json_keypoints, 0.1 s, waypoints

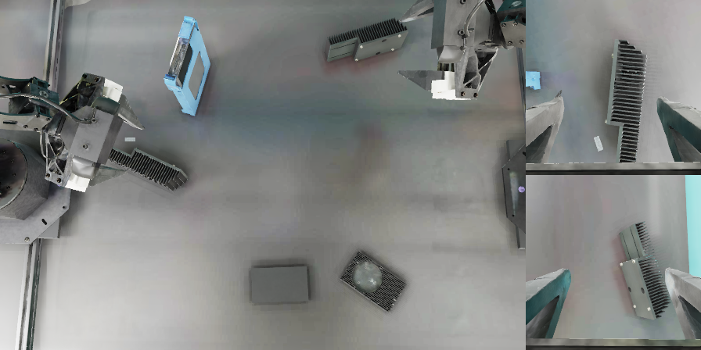R 167 -167 207, 29 63 -72, 93 -2 35, 63. L 32 230 146, -2 -49 -87, -94 32 -16, 64. Camera -158 2 784, 23 4 -97, 2 -100 -4
{"right": {"points": [132.3, -241.8, 293.5, 128.1, -165.6, 192.0, 205.9, -167.5, 221.4]}, "left": {"points": [34.3, 289.3, 250.5, -7.3, 243.3, 139.6, 70.9, 216.8, 152.8]}}

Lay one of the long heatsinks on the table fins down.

{"right": {"points": [245.6, -198.0, 266.2, 210.1, -165.3, 148.7, 290.6, -146.6, 159.1]}, "left": {"points": [50.7, 268.0, 240.6, -2.1, 254.2, 125.9, 74.2, 220.2, 125.2]}}
